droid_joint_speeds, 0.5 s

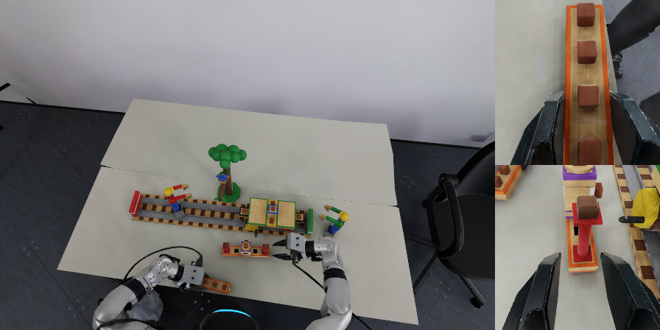R joints -66 -52 69 49 59 -22 78, 309 -108 64, 0 88 -47, 100 0 -1, 30. L joints -42 79 -59 -6 -32 -7 -50, 198 115 14, -8 -70 -71, -99 13 -2, 31. Camera 49 -21 1073, 49 3 -87, 9 -100 1

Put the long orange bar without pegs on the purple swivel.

[0.28, -0.39, -0.03, -0.76, 0.10, 0.11, -0.67, 0.15, -0.13, 0.16, 0.07, -0.23, -0.17, 0.19, -0.06, 1.00]
